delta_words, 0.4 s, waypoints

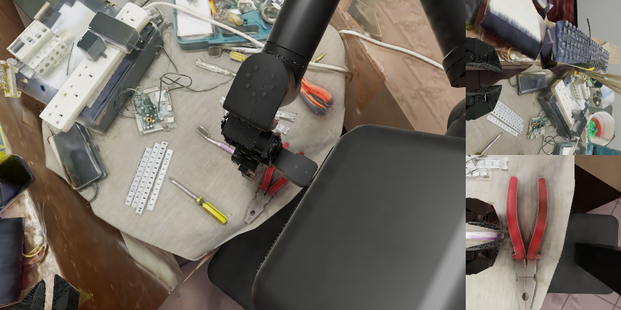R 58 765 127, 12 99 -7, -53 1 -85, 19. L -289 537 -99, -31 64 70, 91 0 41, 22. Camera 779, 0 98 20, 100 0 0

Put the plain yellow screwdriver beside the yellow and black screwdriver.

R up 38 away 8 cw 5 close 1 L right 0 close 1
